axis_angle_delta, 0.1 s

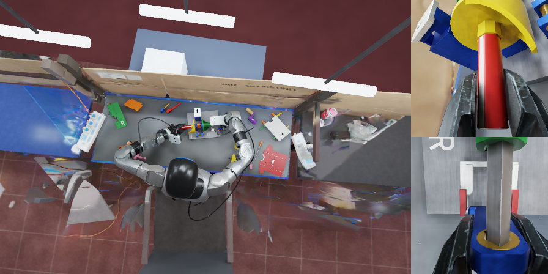R 322 -115 42, -8 33 -94, 97 25 0, 26. L 275 76 71, 57 -75 -34, -68 -18 -71, 19. Camera 55 -72 1270, 15 2 -99, 15 -99 0

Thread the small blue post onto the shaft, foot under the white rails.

right position: -0.1 0.7 0.0; rotation: -0.87 -0.39 0.29 1.9; gripper: 0.0
left position: 0.0 0.0 0.0; rotation: 0.05 0.30 -0.95 0.1; gripper: 0.0
